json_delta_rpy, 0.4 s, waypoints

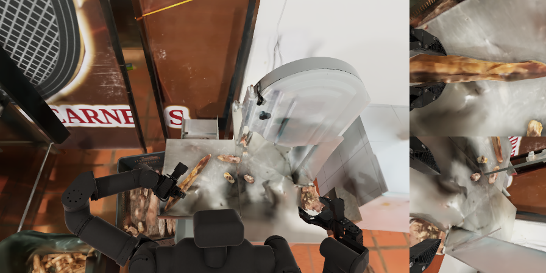R 270 -434 674, 74 31 -60, 40 -92 2, 108. L 354 162 546, 26 -18 -95, -57 -82 0, 50. Camera -96 40 1735, 55 -1 -83, 1 -100 1

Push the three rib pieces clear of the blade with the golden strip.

{"left": {"position": {"x": -1.1, "y": 11.3, "z": 8.2}, "rotation": {"roll": 0.4, "pitch": 0.1, "yaw": -6.6}, "grip": 0.08}}
